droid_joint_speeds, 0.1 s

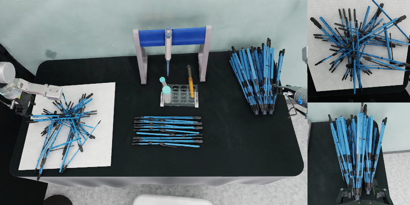R joints 40 69 -41 -98 101 46 -35, 531 -396 182, 64 -2 -77, -5 -100 -2, 40. L joints -122 60 142 -67 -13 3 -74, 451 530 194, 0 20 -98, -100 -1 0, 37. Camera 152 -11 876, 42 10 -90, 3 -100 -9

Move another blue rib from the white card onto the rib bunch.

[0.00, 0.00, 0.00, 0.00, 0.00, 0.00, 0.00, 0.43, 0.03, 0.00, 0.00, 0.01, -0.02, -0.01, 0.02, 0.45]
